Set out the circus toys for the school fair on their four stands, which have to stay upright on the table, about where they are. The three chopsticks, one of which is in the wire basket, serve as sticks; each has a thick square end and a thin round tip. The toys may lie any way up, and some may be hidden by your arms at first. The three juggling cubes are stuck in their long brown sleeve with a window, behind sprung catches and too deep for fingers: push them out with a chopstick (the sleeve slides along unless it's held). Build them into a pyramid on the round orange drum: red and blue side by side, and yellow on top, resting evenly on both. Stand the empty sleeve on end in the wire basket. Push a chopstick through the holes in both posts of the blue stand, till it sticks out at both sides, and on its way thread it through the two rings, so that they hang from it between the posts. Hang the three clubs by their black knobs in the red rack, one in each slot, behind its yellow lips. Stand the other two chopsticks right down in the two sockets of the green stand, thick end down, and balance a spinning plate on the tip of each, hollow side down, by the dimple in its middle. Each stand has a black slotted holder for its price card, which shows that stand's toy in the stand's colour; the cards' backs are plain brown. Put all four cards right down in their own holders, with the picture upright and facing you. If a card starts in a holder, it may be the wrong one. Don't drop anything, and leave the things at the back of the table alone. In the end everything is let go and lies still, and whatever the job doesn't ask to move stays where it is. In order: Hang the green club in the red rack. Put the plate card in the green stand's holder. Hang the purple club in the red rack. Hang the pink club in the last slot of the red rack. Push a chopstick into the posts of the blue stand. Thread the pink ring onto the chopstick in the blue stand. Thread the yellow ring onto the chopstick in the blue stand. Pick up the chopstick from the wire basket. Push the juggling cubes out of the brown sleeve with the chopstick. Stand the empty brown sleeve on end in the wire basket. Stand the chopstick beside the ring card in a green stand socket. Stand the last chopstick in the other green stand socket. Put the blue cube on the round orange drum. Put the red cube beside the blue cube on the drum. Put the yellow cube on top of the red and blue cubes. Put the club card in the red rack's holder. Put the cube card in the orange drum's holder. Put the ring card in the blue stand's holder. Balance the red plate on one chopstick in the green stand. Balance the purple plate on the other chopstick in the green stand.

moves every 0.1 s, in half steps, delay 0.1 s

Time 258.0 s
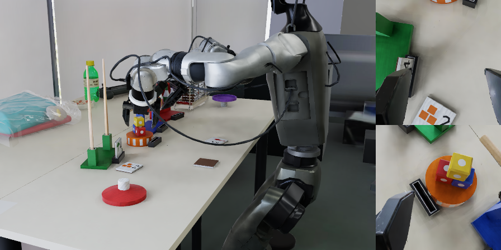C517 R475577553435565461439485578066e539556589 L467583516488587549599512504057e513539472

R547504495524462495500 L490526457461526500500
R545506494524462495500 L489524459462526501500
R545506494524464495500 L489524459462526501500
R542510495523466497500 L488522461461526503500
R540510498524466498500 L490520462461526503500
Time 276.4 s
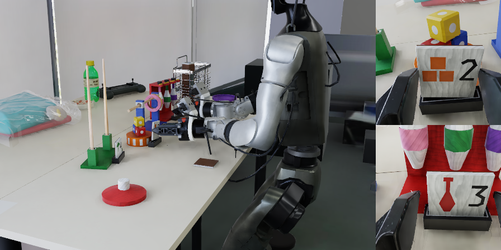C517 R489596614416510553554499584057e569575591 L475592544404509528529515594045e536579489

L502524497523502488490
L500518493527500490490
L499512495516500493490
L500506496506500497490
L501504498
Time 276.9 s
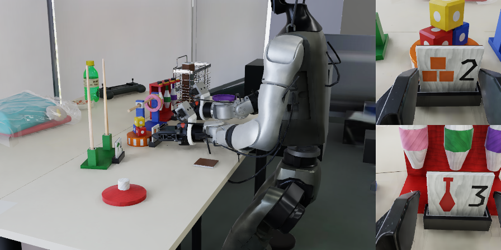C517 R489596614416510553554499584057e569575591 L474595544405510530531502595045e538580490

L503504499
L503506499
L503504499
L503504499
L503504499
hold
L503502499498500499514
L500502500498500499514
L502502501500500500509
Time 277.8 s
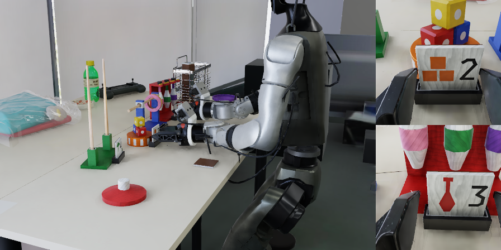C517 R489596614416510553554499584057e569575591 L475596544405511530531501595052e538580490

hold
hold
hold
hold
R513498494 L517490494500502500513
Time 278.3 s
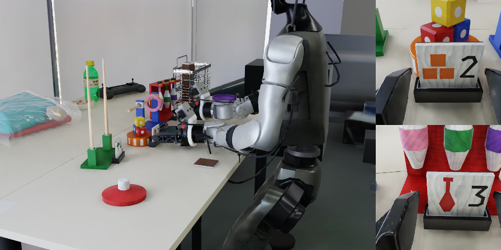C517 R489596614416510553554499584057e570575591 L475596544405511530531501595057e539580489

R524498486 L535484488500500500513
R546496469 L556474484497504501507
R559494458 L566468483496506500500
R541488466 L548472489496506500500
R515488479 L533474496489516496500
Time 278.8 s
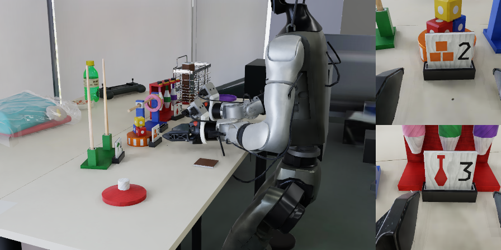C517 R497596610417511554554500584057e576575592 L484593540406513532532503595070e542579482

R502494492 L523480492480524491500
R505500496 L521484487474530485500
R504502498 L519484488475530483500
R504502498 L512482484474530485500
L507480483474530485500
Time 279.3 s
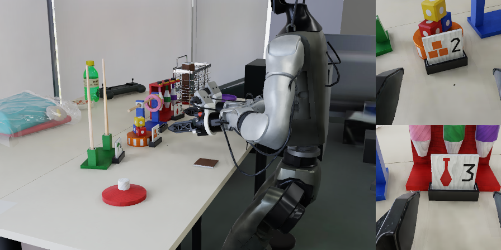C517 R498594609416510553554500584057e578575592 L489589537415526546550515585070e539571472

L502480480474530485500
L500482479475530483500
L498484476475530483500
L499484474474530485500
L498486471474528485500
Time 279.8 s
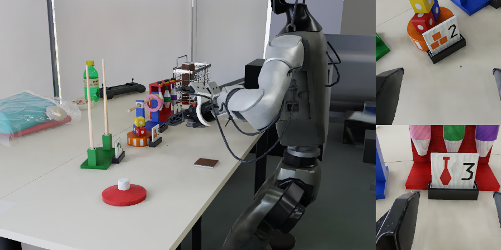C517 R498595609416510553554500584057e578575592 L489585532432546557571525565070e532556463

L501488470474528485500
L502490469476528486500
L501492466475528488500
L501496463475528488500
L504498461475528488500
